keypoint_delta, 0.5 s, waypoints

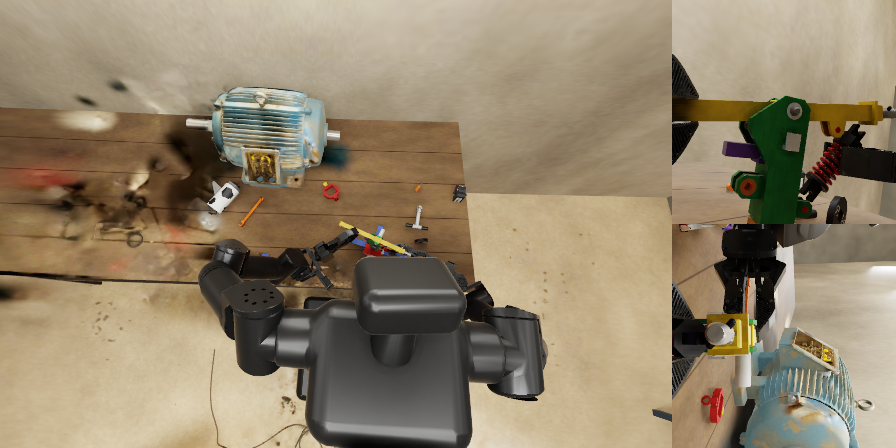R 216 1066 216, -87 5 48, 48 -1 88, 24. L 71 1050 280, 84 -11 53, 17 98 -6, 16. Camera 1179, 0 96 29, 100 0 0

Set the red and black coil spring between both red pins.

R500500497511501521487501478 L500500500497484501503516499
